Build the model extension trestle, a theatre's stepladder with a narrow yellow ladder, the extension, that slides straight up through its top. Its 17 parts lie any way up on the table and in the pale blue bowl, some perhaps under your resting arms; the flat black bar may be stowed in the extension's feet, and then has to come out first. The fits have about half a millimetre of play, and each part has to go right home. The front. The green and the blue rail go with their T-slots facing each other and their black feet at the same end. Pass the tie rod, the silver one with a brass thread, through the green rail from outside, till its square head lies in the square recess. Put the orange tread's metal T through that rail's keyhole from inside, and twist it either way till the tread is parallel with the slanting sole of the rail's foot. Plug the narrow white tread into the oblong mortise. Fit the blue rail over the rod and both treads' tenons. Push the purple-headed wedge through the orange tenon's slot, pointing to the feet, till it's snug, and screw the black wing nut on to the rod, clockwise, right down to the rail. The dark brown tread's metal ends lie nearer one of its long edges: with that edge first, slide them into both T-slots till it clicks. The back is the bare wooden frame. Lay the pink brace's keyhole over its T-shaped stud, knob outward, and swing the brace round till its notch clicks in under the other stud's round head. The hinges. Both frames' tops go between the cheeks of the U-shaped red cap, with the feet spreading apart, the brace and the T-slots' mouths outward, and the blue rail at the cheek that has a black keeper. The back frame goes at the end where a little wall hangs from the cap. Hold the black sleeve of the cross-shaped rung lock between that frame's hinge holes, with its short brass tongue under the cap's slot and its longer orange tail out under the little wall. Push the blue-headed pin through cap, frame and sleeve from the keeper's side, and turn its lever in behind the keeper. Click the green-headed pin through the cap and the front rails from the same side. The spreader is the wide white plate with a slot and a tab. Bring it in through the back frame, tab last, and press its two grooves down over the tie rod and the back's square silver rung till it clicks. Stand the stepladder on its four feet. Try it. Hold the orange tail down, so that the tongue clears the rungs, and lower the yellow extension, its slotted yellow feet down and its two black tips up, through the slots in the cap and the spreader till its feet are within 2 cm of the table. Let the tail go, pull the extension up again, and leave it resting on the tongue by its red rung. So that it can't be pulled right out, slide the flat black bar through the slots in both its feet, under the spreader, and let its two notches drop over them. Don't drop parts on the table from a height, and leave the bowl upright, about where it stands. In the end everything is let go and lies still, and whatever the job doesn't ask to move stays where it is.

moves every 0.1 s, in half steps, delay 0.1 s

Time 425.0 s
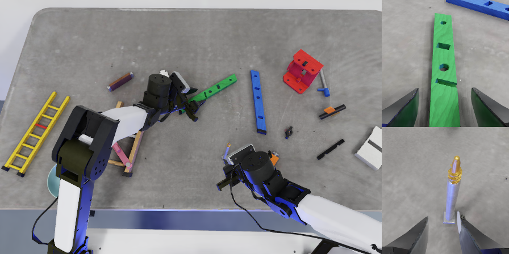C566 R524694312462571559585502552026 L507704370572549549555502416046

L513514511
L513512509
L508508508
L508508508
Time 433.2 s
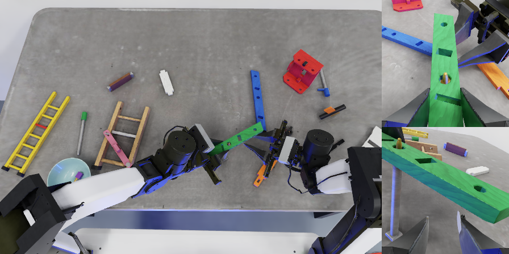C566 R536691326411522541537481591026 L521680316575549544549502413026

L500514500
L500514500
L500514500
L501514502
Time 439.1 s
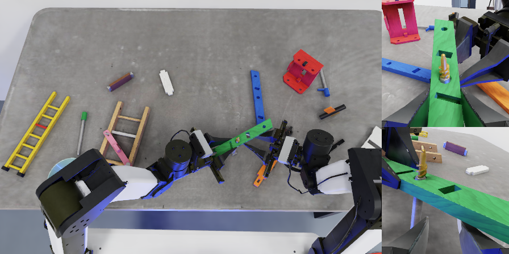C566 R536691326412522541538482591026 L527685320586524545545506411026

L495522497494500508490
R520500488 L495522497494500508490
R541500476 L495524497494498508490
R551500465 L495524497496498507490
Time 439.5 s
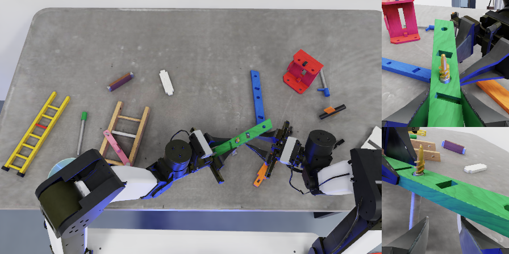C566 R542692324412523543539482590026 L527685320586524545545506411026

R548500462 L495522497495500505490
R548500462 L498516501493500510490
R544500465 L504512501489500513490
R527500472 L502514501491500513490
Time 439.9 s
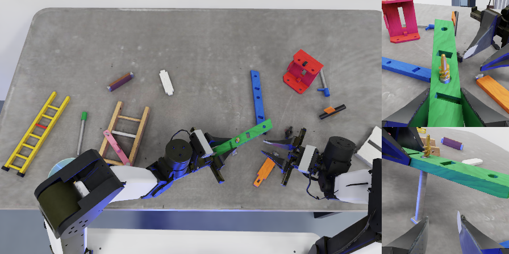C566 R551692318413523543539482590026 L528685320585528544545505411026

R508498483 L504510501491500511490
R498496492 L507502502491500511490
R497496497 L507500502489500513490
R497496497 L507498502491500511490
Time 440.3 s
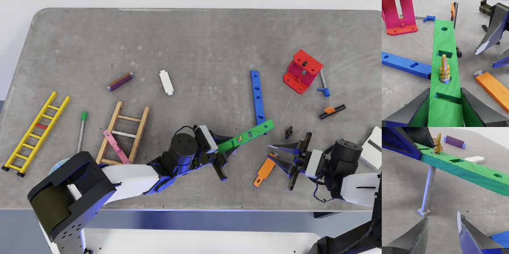C566 R552692317412523542539482590026 L529685321583536542544503410026

R497496497 L504502501494500508490
R497496497 L502506499497500505490
R497496497 L499508498
R497496497 L498510499497500505490
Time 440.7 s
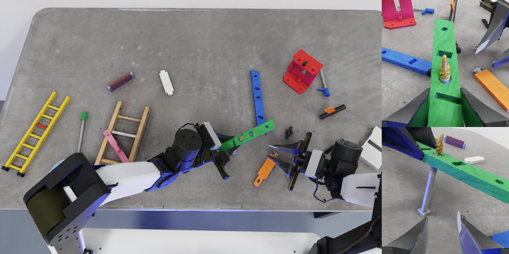C566 R552692317412523542538482591026 L529685321583538542544502410026

L498512499
L497514497497500505490
L497516497495500505490
L495518497495498505490
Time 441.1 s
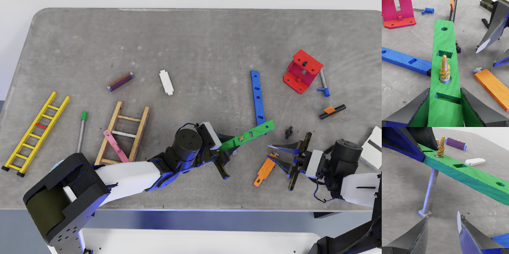C566 R552691317412522541538482591026 L529685321582538542544502410026

L495522495496498507490
L495524495496500507490
L492526494494500508490
L492528494492500508490
L492530494493500510490
L492534492493498510490
L489536491493498510490
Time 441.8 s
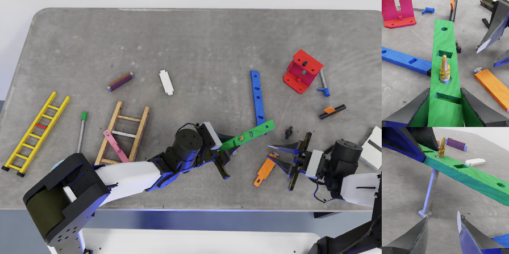C566 R552691317412522541538482591026 L529685321582538542544502410026

L489538491491500511490
L489538491491500511490
L489536491491500511490
L489536491491500511490
L489538491491500511490
L489538491491500513490
L490536493491500513490
L489538491491500511490
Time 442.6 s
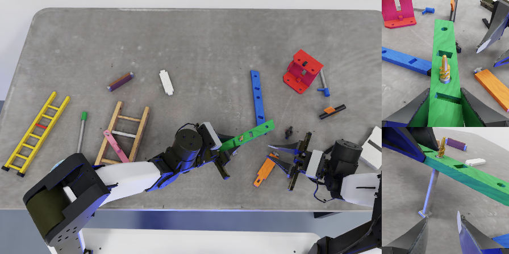C566 R552691317412522541538482591026 L529685321582539542545502410026

L489538491491500511490
L489538491493498510490
L489538491493498510490
L490536493491500511490
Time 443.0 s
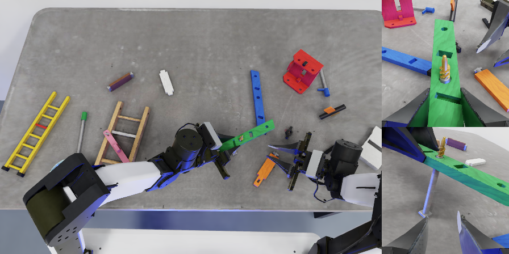C566 R552691317412522541538482591026 L529685321582538542545502410026

L490536493491500511490
L489538491491500511490
L489530491491500511490
L489522491491500513490
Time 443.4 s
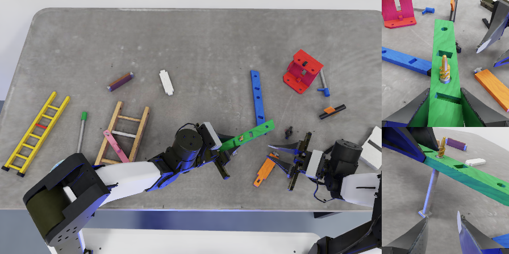C566 R552691317412522541538482591026 L529685321582539542545502410026

L490516493493498512490
L495498497497498505490
L503482503
L505482503
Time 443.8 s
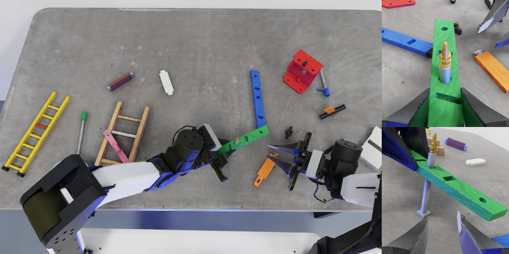C566 R552691317412522541538482591026 L527689319578547540545501411026

L505482505
L505482505
L505480505
L504478507
L502476508503500495490
L502474508505502495490
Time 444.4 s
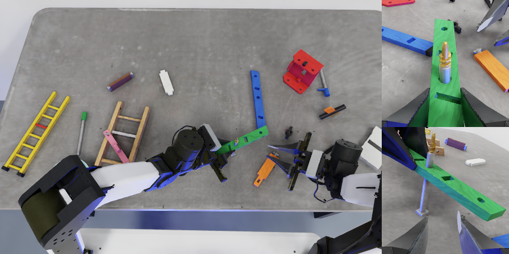C566 R552691317412522541538482591026 L526689319578548540545500411026

L504476507505500495490
L507476509506500492490
L508478508506500492490
L508480508506500492490
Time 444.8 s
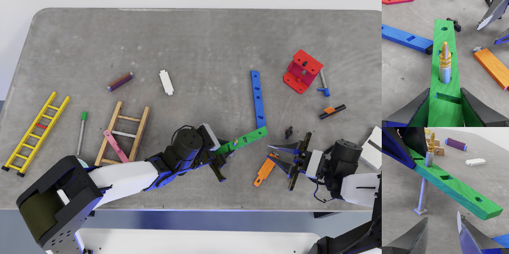C566 R552691317412522541538482591026 L526689319578549539545500411026

L508482508506500492490
L508482508506500492490
L508484508506500492490
L508484508506500492490
L508484508506500492490
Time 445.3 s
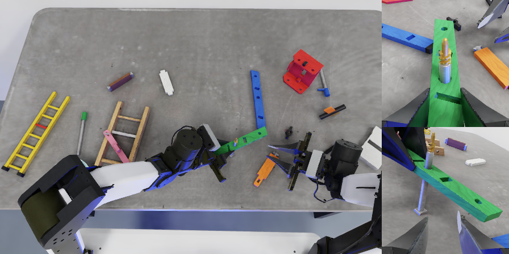C566 R552691317412522541538482591026 L526690319578549539545500411026

L508484508507500494490
L508482508507500494490
L508480508506500492490
L508480508506500492490
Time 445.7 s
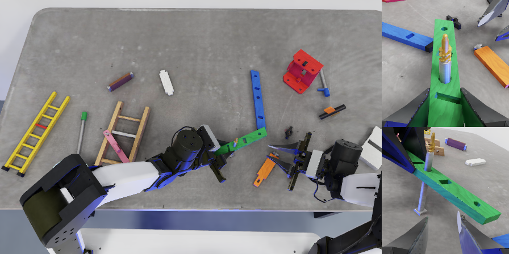C566 R552691317412522541538482591026 L526691319578549539545500411026

L508480508506500492490
L508478508506500492490
L508478508506500492490
L508478508506500492490
L508478508506500492490
L508478508506500492490
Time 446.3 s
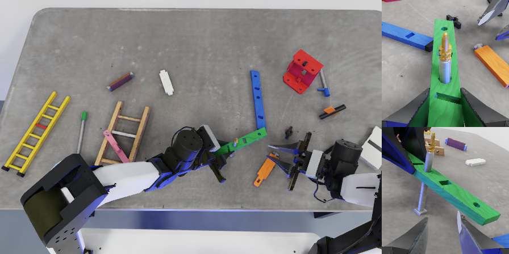C566 R552691317412522541538482591026 L526690319578548540545500411026

L508482506505500495490
L505488505
L503490503
L503490503
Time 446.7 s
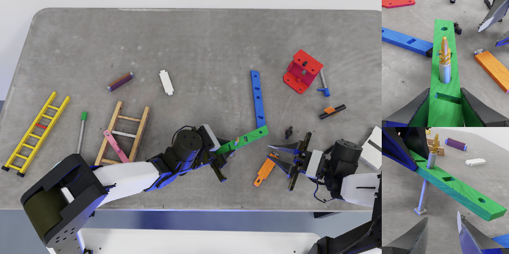C566 R552691317412522541538482591026 L527689320579546540545500411026

L503490503
L503490503
L503490503
L503492503
L502494501
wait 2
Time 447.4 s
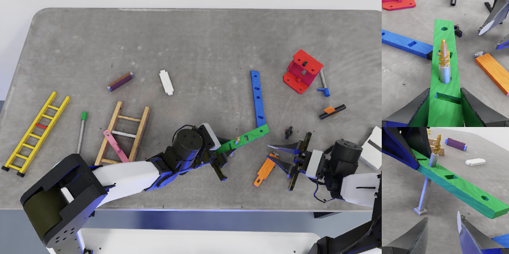C566 R552691317412522541538482591026 L527689320579546540545501411026

hold
L497506497500502500490
L493516496500506500490
L490522493500506500490
L489528491500508500490
L493532491
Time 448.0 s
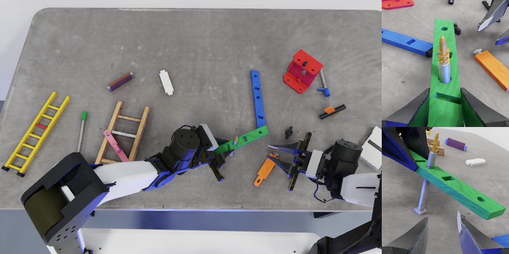C566 R552691317412522541538482591026 L526691319581545538542500409026

L494536493
L496540495
L497540497
L497538497
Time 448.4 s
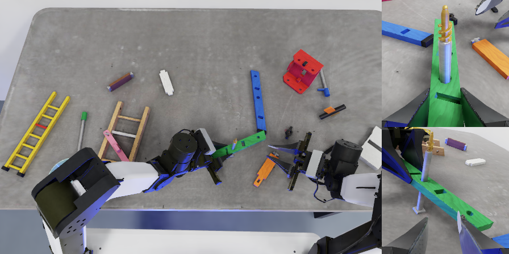C566 R552691317412522541538482591026 L525698319581545537541500409026

L495532497
L497526497
L498516499
L497518497
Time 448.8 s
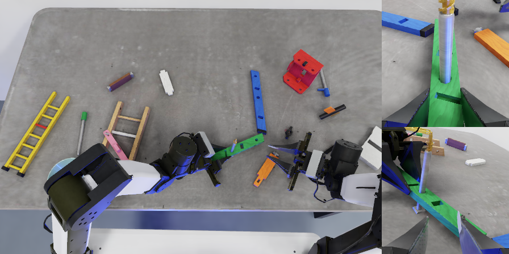C566 R552691317412522541538482591026 L525701319581545537541500409026

L497520497
L495524497
L495524497
L497520497
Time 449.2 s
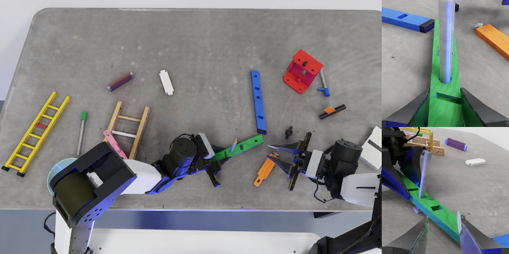C566 R552691317412522541538482591026 L525704319581545537541500409026

L496514495
L496508495
L496508495
L496508495
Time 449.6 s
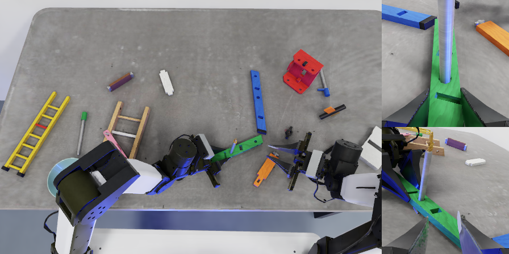C566 R552691317412522541538482591026 L525704319582545537541500409026

L496508495
L496508495
L496508495
L496508495
L497506497
L499504498
hold
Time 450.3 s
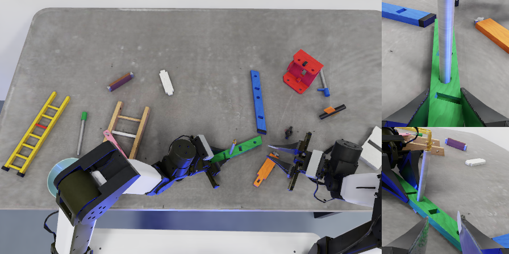C566 R552691317412522541538482591026 L525705318582545536540500408026

hold
L498504501502516499490
L499504502504532499490
L499504504503538497490
L500504500503536497490
L501508496502524499490
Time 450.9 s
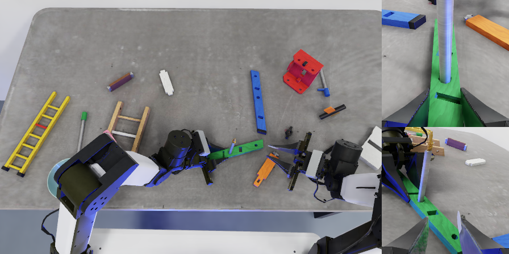C566 R552691317412522541538482591026 L524706319588543521523501403026

L501510496500514500490
L501508498500500500490
L501506498498490501490
L500504500500484500490
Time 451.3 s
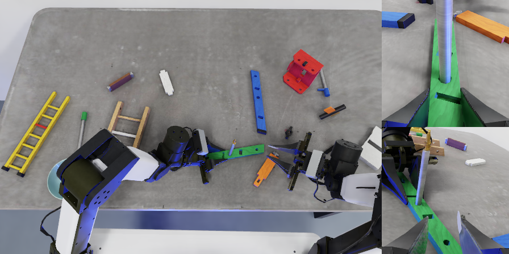C566 R552691317412522541538482591026 L524707319589543519520502402026

L500504500498482501490
L497506505498494501490
L495506505499506502490
L497506503499508502490
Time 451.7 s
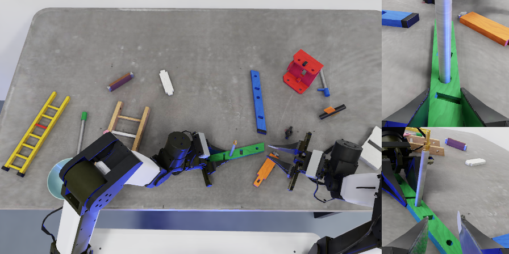C566 R552691317412522541538482591026 L525707319588542521523502403026

L496506501
L498506499
L499506498
L499506498
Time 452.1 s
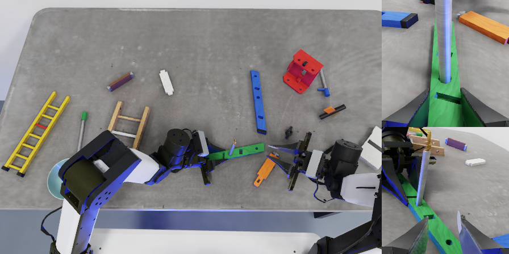C566 R552691317412522541538482591026 L524707319588542520521502402026

L498506499
L498506499
L499506498
L499506498
L498506499
L498506499
L499506498
L499506498
L499506498
L498506499
L498506499
L498506499
L498506499
L498506499
L498506499
L499506498
L499506498
L498506499
L498504499
L499504498
R472504506487498483500 L499504498498500501517
R444508509472494466500 L498506499498500501517
R438516494466494451500 L486496496498500501514
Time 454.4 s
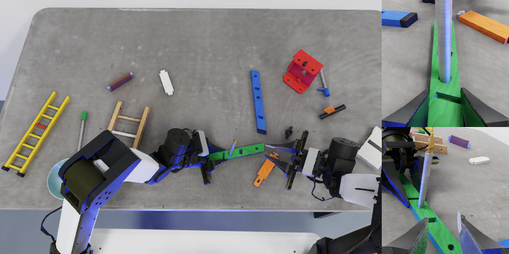C566 R545690318414536535532484593026 L524707319588543520521501402040

R445528474464494446500 L473486493
R460530453468492445506 L464478491
R470528444472488443506 L465472495
R484528434478484442507 L482478497
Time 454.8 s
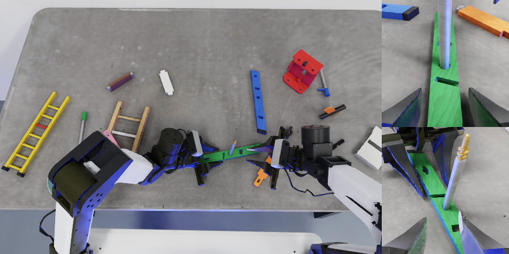C566 R536693311427565522522492597031 L518705318588544519521500402041

R493526431481482441500 L496488499
R505524434486480442500 L501492498
R511520437490480443500 L502492499
R521516442497476443500 L502492499
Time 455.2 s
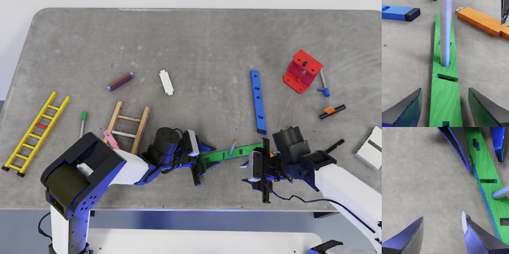C566 R535697298454588507505495600034 L517705317588544519521500402041

R527514447499474442500 L502490499
R532510458503472443500 L502490499
R534506464505472445500 L502490499
R534502472510470447500 L502490501
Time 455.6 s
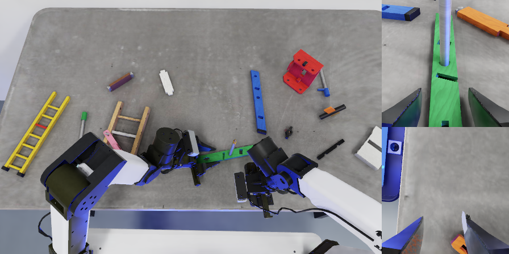C566 R539699289486599502485496599034 L517705317588544519521500402041

R531498479513468449500 L502490499
R530494490515466450500 L502490501
R528490496518466452500 L502490501
R521488502521464455500 L502490501
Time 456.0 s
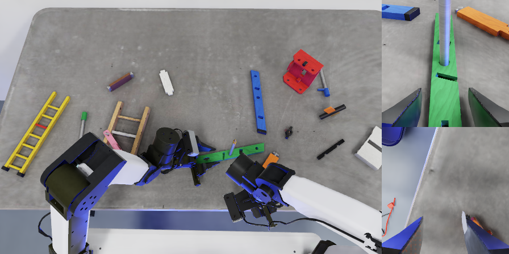C566 R544698286519597514459495591034 L517705317588544519521500402041

R518488505523462454500 L502490501
R510486512524462458500 L502490501
R505486517526462460500 L502492501
R498486521527460461500 L502494499
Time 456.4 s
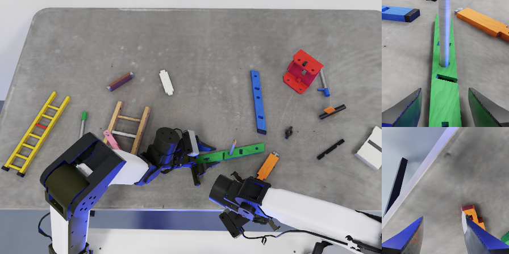C566 R545697288537586534436497577034 L518704318588543519521501402041

R492488523529458461500
R493500529526462466500
R497510534524468473500
R501506525514480484500
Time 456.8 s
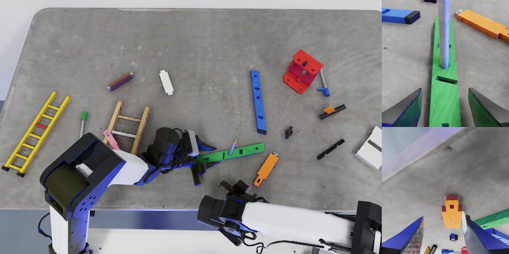C566 R544698292542572555421500561034 L518704317588543519521501402041

R497498513507490494500
R500496506
R503496503
R503496503
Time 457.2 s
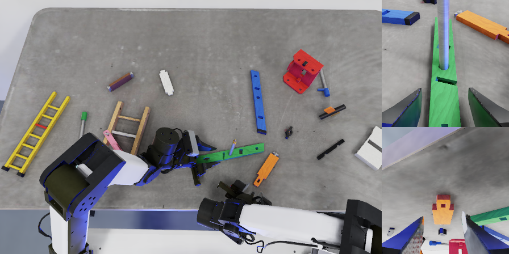C566 R543698293541572557419500558034 L518704317588543519521501402041

R503496503
R503496503
R503496503
R503496503
R502498501
hold
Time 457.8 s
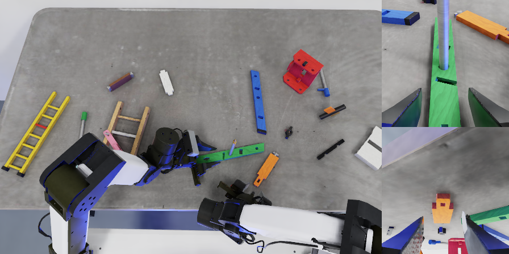C566 R543698294541571557419500558034 L518704317588543519521501402041

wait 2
R510512512
R516522520501502498500
R511520518
R506518515
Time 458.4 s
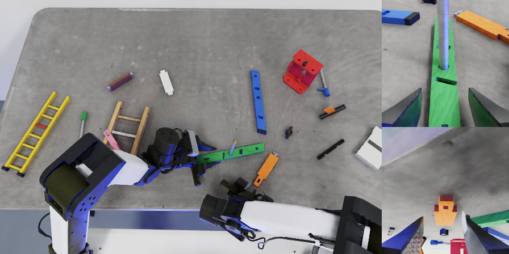C566 R546701296543570557419501559034 L518704317588543519521501402041

R508518514
R508518514
R506514513
R505510509
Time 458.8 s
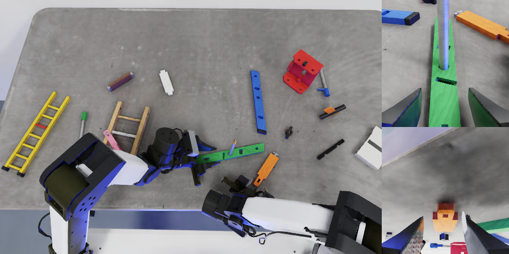C566 R547704298543570557419501559034 L518704317588543519521501402041

R505510509
R505512509
R505512511
R504510507
